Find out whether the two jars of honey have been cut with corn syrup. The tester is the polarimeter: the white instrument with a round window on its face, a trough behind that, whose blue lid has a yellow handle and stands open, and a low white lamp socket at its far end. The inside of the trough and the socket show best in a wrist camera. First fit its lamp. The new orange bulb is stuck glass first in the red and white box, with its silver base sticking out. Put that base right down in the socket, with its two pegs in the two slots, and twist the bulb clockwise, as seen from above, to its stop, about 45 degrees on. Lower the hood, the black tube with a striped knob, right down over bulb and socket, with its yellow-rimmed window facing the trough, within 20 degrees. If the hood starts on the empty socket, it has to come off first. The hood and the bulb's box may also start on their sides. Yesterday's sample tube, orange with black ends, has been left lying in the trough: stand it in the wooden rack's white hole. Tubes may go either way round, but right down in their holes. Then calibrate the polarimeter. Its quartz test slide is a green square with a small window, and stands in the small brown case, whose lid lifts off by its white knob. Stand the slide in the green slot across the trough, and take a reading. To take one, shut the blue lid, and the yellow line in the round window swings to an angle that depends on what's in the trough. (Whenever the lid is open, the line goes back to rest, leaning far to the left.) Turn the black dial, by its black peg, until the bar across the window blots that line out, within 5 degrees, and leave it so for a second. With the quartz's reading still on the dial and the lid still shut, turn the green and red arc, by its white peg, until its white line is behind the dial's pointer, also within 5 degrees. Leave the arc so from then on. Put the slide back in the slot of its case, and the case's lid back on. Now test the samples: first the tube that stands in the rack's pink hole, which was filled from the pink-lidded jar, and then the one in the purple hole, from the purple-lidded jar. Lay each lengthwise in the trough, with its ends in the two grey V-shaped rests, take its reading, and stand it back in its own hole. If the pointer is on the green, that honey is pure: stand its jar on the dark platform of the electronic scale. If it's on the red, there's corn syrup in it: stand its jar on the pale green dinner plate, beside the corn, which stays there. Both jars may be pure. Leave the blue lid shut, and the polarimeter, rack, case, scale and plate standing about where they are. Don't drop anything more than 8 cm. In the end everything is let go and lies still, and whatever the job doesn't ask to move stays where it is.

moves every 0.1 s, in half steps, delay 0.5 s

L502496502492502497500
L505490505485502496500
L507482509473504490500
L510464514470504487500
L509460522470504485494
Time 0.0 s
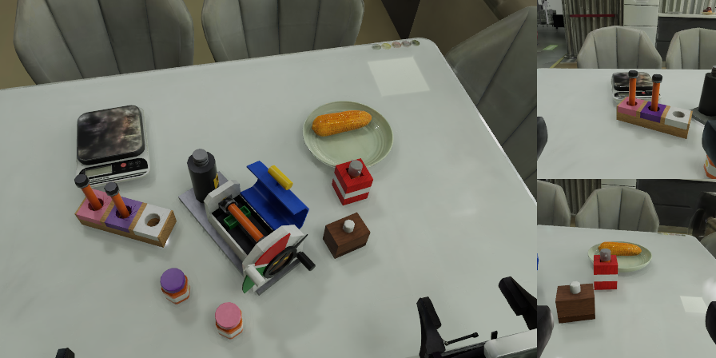C555 R566644305482515597598492520098 L424639283486504599599501514098

L510464528472504485494
L510468536474504486489
L512468540476504486492
L520472564474508484482
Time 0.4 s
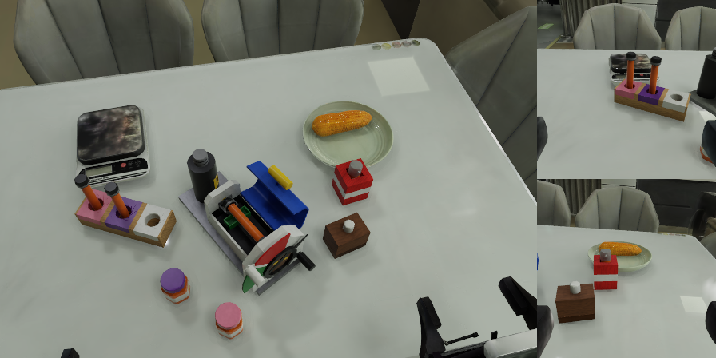C555 R566644305482515597598492520098 L425641284488517598599499512098

L529474584474512484485
L545478612480516487475
L558478631489520492481
L570476645502522498482
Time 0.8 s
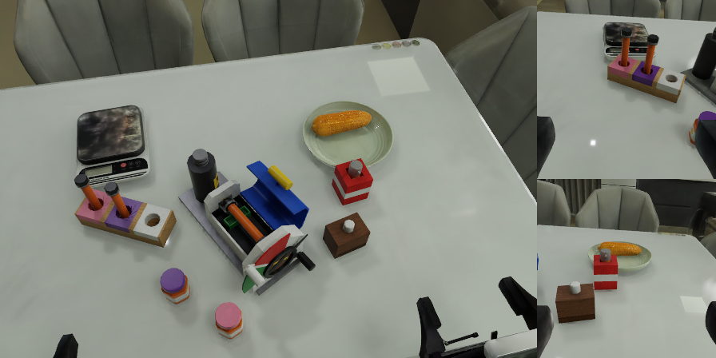C555 R566644305482515597598492520098 L426639287491536593599495512087

L577474650512522504489
L585474651522524503495
L589470652530524503500
L592464650535524497500
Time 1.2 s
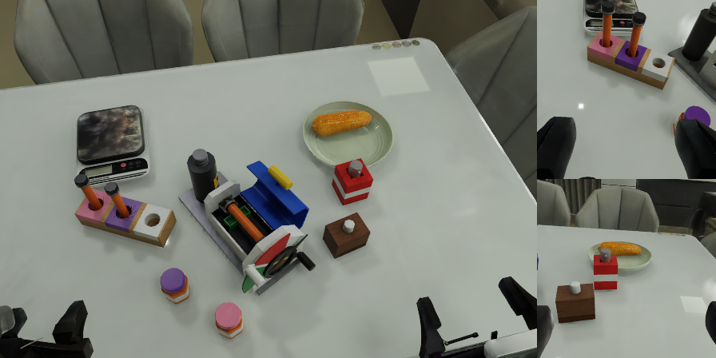C555 R566644305482515597598492520098 L431641300501554584599489506058

L594460649539524494500
L593460640539526494500
L590458632541528498500
L575454611536522500500
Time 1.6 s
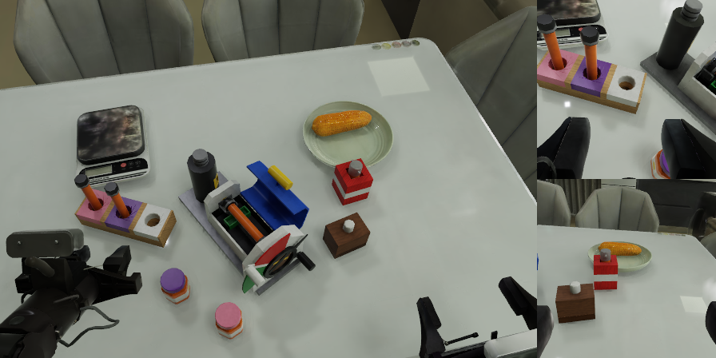C555 R566644305482515597598492520098 L443645324510557582599492493043

L564448593535520499500
L546436568529512497500
L533424550527508496500
L521414532525504496500
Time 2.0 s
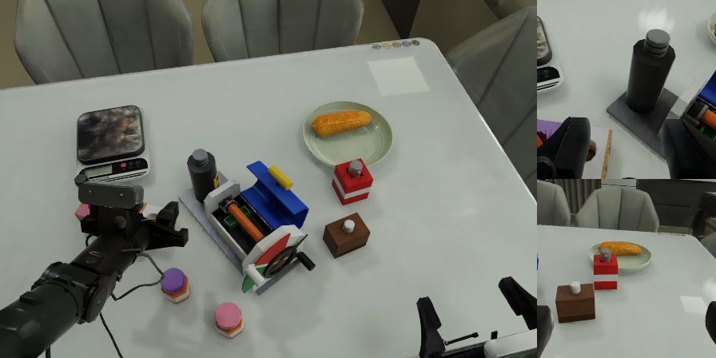C555 R566644305482515597598492520098 L456652347521548585598495479043

L515408521523502494500
L512406514523502494500
L510404512521500493500
L510404512521500493500
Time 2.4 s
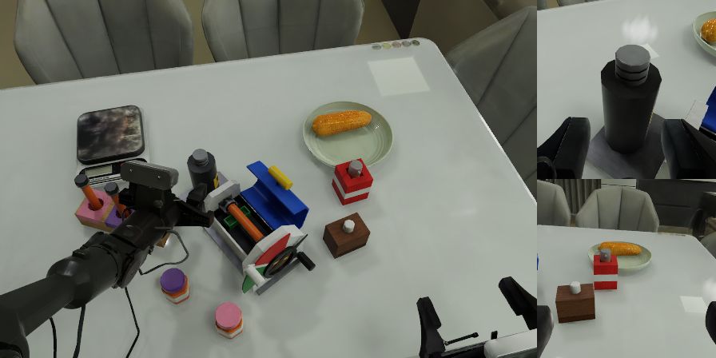C555 R566644305482515597598492520098 L465658360529544585595499469043

L510406512521500493500
L507416507519500493500
L503438505513500494500
L502464502509500497500
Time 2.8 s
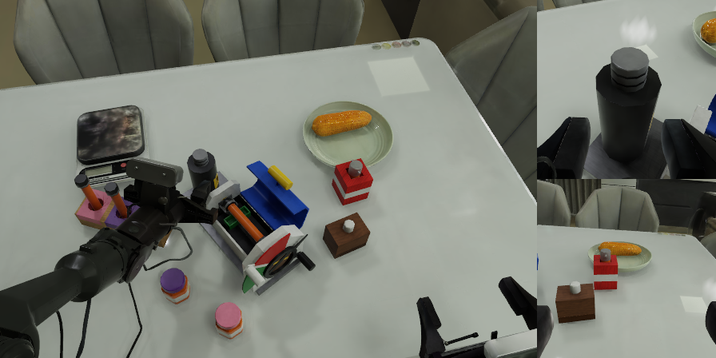C555 R566644305482515597598492520098 L466659362529543585595499468043

L500484500
hold
hold
hold
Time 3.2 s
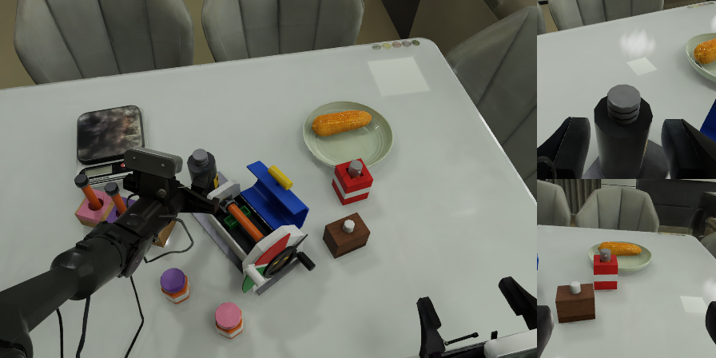C555 R566644305482515597598492520098 L467651364530537588595500467043

hold
hold
L503514509
L503526519500498498500
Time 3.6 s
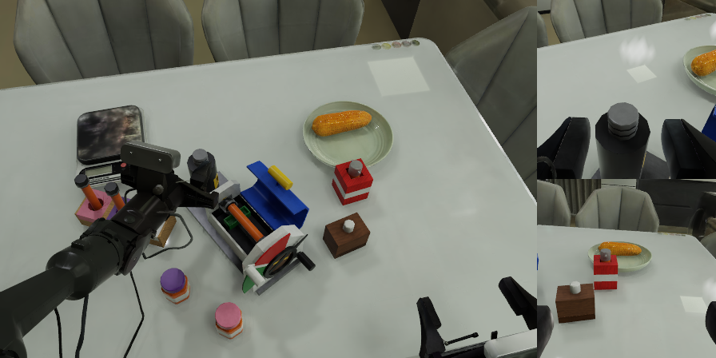C555 R566644305482515597598492520098 L467648364531534589595500468043

L508534536
L514540549500496498500
L515532547
L514522541
L508512526
L504506513
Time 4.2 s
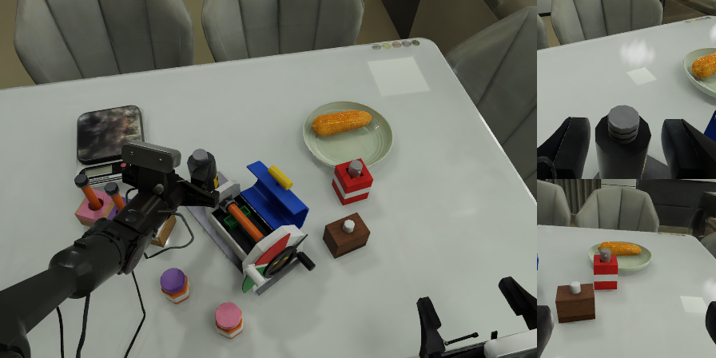C555 R566644305482515597598492520098 L468649366530533589595499468043

L501506504
L502504502
L502504502
hold
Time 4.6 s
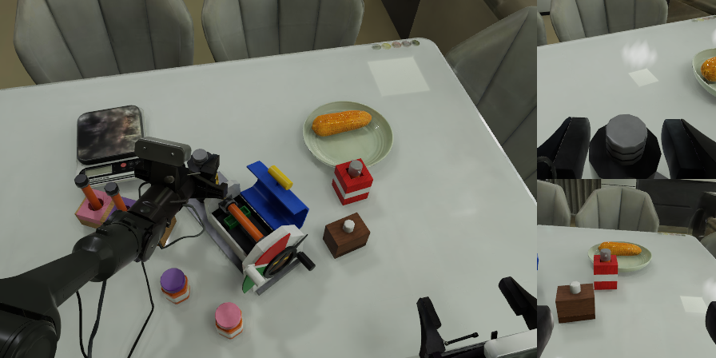C555 R566644305482515597598492520098 L470654373529532590595499469043

hold
hold
hold
hold
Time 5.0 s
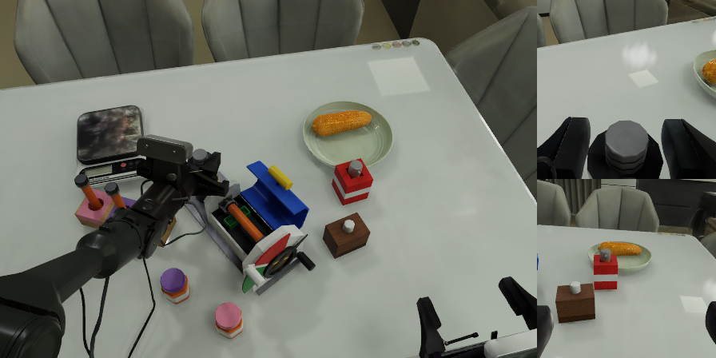C555 R566644305482515597598492520098 L470654374529532590595499469043

hold
L500500500500500500460
L500500500500500500460
L500500500500500500472
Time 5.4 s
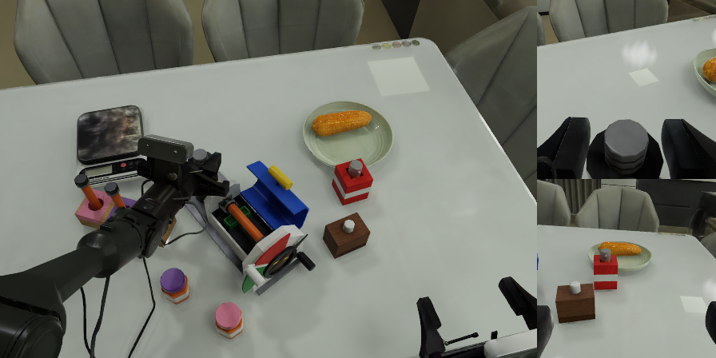C555 R566644305482515597598492520098 L470654374529533590595499469043

L500500500500500500474
L500500500500500500474
L500500500500500500474
L500484500
L500468498
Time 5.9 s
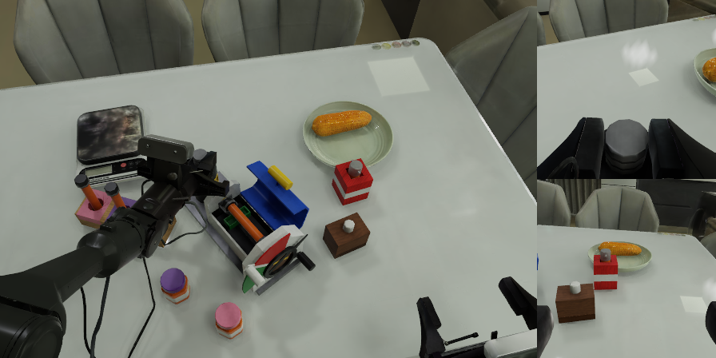C555 R566644305482515597598492520098 L470654374529533590595499469026

L500446498
L500424498
L499410496
L499404496
L498410512506504501490
L500418528508504503490
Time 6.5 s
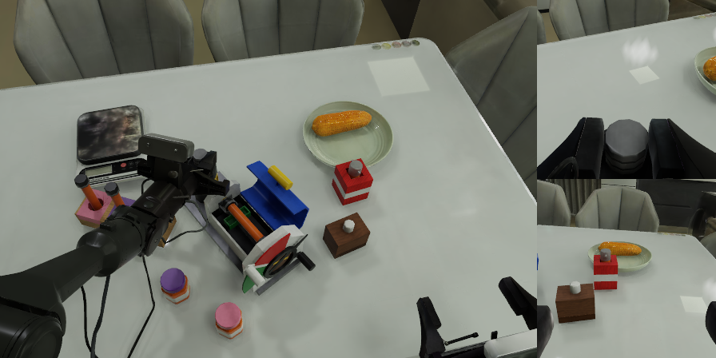C555 R566644305482515597598492520098 L470654374529534589595499470026

L496456560507508505490
L490490586505510505490
L485534597498506502490
L483556596492504497490
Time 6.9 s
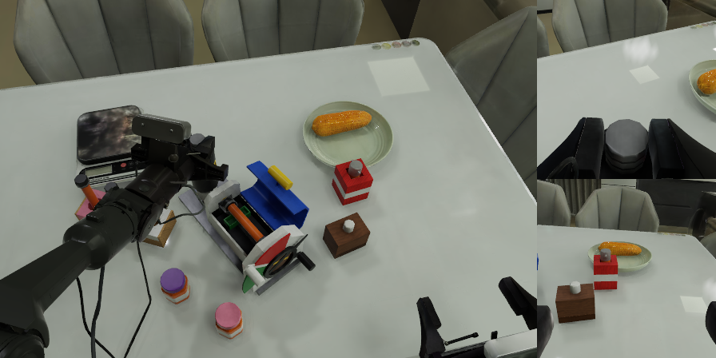C555 R566644305482515597598492520098 L470642374529535589595499469026

L483554566495500495490
L484546540497496493490
L481524519500494498490
L478502513504490499490
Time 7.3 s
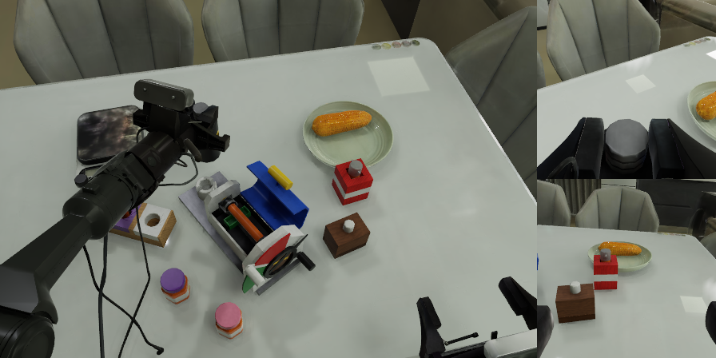C555 R566644305482515597598492520098 L472638387534532588593503463026

L476484508504490499490
L479474507504490499490
L479478505502492498490
L479478503502492498490
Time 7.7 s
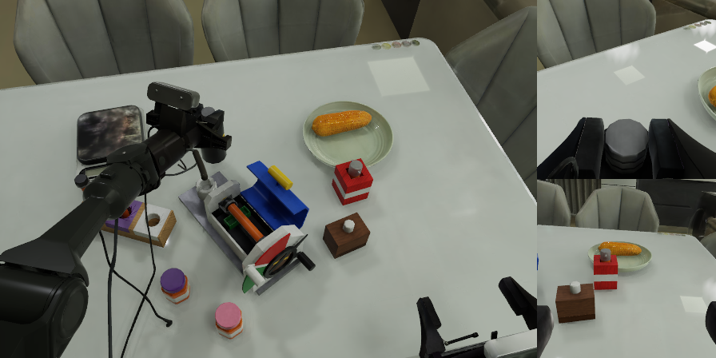C555 R566644305482515597598492520098 L473650394539535585591499459026

L479478503502492498490
L479478503502492498490
L481482503500492500490
L486484502
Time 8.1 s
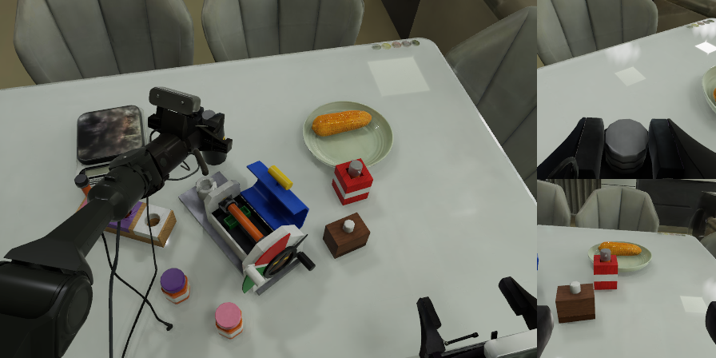C555 R566644305482515597598492520098 L473652395538534586591499459026

L492486501
L496490499
L500496500
hold
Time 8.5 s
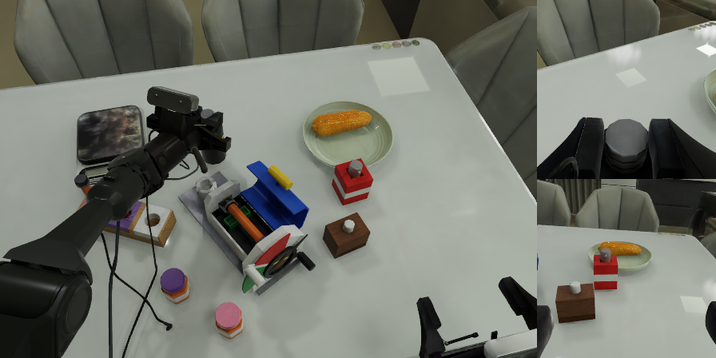C555 R566644305482515597598492520098 L472651396537534587592499461026

hold
hold
hold
L500500500500504500490
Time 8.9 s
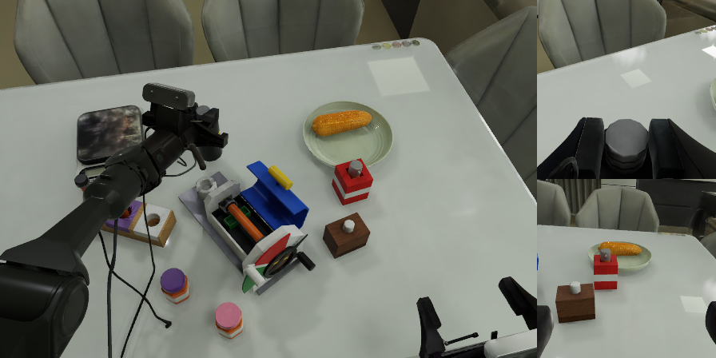C555 R566644305482515597598492520098 L470649396535533587593499463026

hold
L500500500502508500490
L500498500502512498490
L500498500500518498490
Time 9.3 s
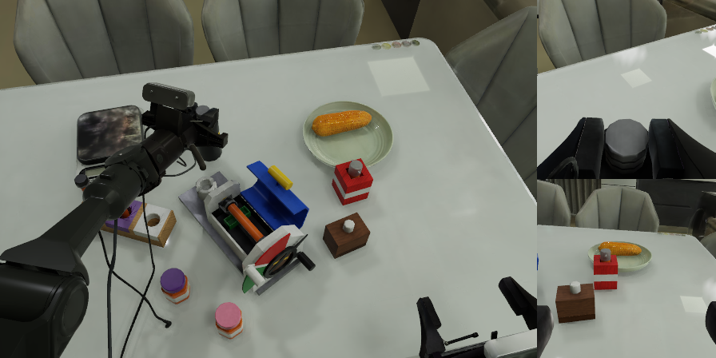C555 R566644305482515597598492520098 L470649396535534587593499463026

L500502500500520500490
L498508500498518500490
L498512500498516500490
L498512502496508499490
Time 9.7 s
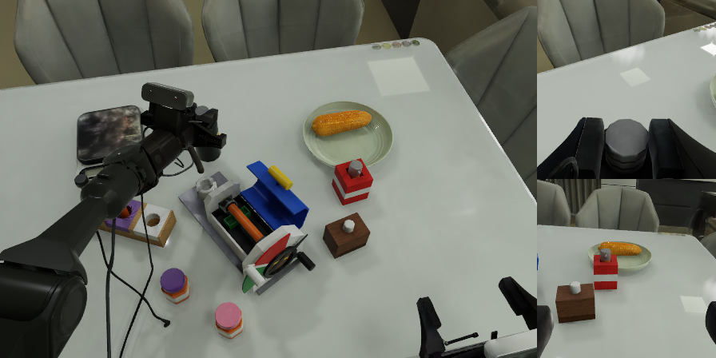C555 R566644305482515597598492520098 L470649396537534587592500461026

L498510502
L497510504
L495508503
L495508505
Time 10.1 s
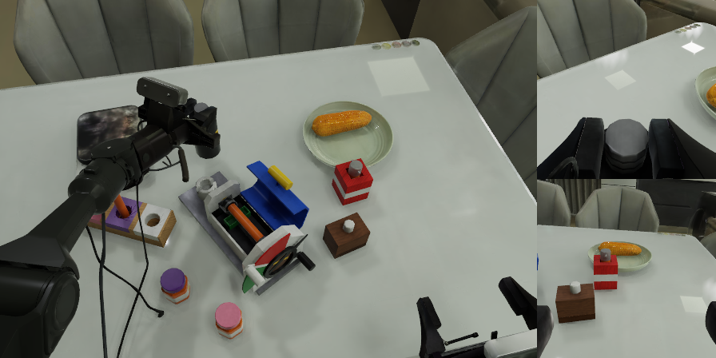C555 R566644305482515597598492520098 L470648396546532583587500451026

L495508503
L495506503
L495502503
L496500501
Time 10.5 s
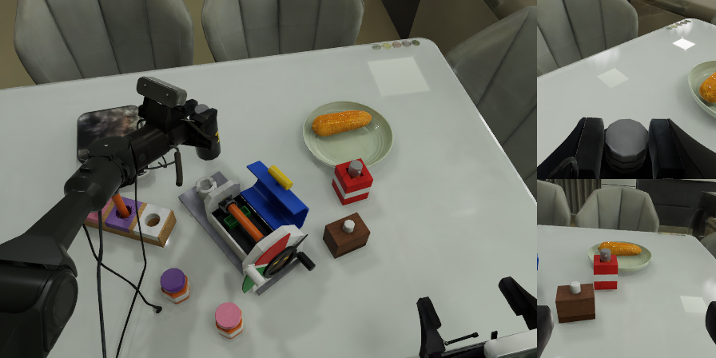C555 R566644305482515597598492520098 L470648395549533580585500448026

L496500501
hold
hold
hold
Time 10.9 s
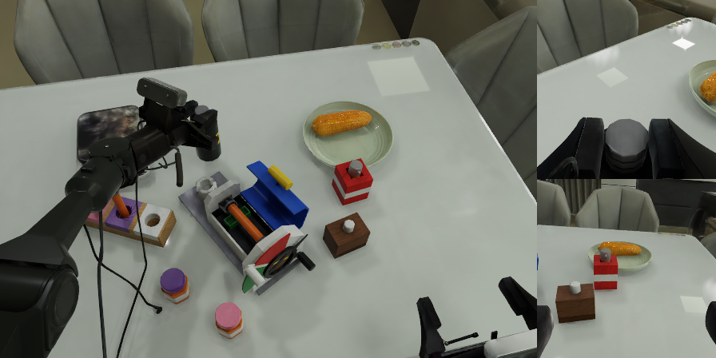C555 R566644305482515597598492520098 L470649395549534580585499448026

hold
hold
L502502498500498500490
L500504498498494498490
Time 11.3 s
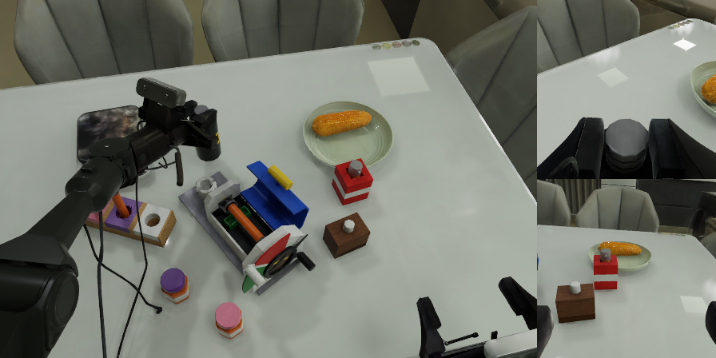C555 R566644305482515597598492520098 L470649396549533581586499449026

L502510498
L504512499
L507508497
L511512496
L511518496
L511520496
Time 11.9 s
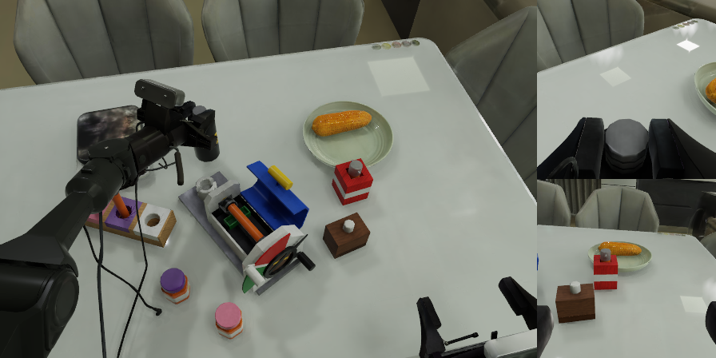C555 R566644305482515597598492520098 L468650396546534582587498451026

L513522496
L515524496
L515522496
L515522496
